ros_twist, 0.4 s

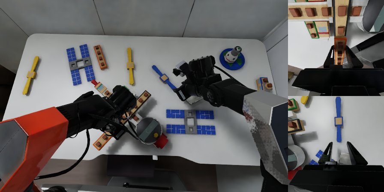R 438 -102 68, 37 34 -87, 69 -73 0, 42. L 253 138 79, 0 0 -100, -61 -79 0, 31. Camera 178 23 690, 32 2 -95, 8 -100 0

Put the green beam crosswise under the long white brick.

right_twist: {linear: {x: 0.000, y: 0.000, z: 0.000}, angular: {x: 0.00, y: 0.00, z: 0.00}}
right_gripper: {position: 0.041}
left_twist: {linear: {x: -0.003, y: 0.000, z: 0.003}, angular: {x: 0.00, y: 0.00, z: 0.00}}
left_gripper: {position: 0.045}
